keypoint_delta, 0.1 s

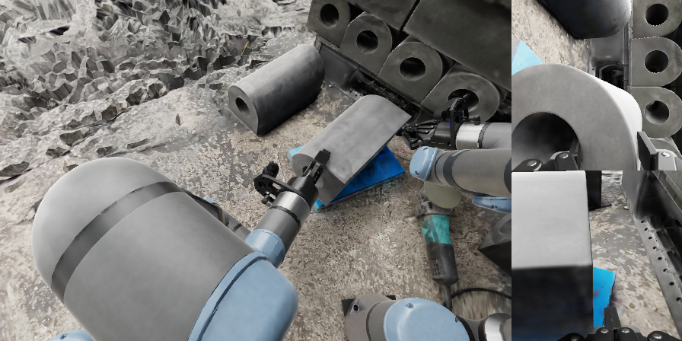R 458 654 473, -45 69 56, 77 -1 64, 1. L 187 588 332, 52 29 80, 18 -96 23, 53. Camera 755, 4 89 46, 100 -4 0

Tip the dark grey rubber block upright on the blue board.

R499500499496500498503500503 L498507498492533492508456512
